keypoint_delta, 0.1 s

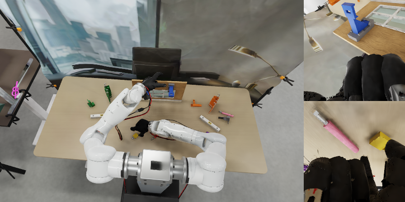R -79 1223 453, -28 92 -27, 71 1 -71, 42, tips -31 -125 206, -24 -173 201, -21 -125 110, -6 -125 109, 8 -117 98. L 81 945 668, 96 29 -2, -7 29 95, 94, tips -72 79 200, -53 216 201, -19 123 108, -9 124 93, 8 116 92. Camera 1262, 2 86 50, 100 -2 0

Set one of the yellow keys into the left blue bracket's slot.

R496513495505501496499500502t501499500i500500500 L500500500500500500500500500
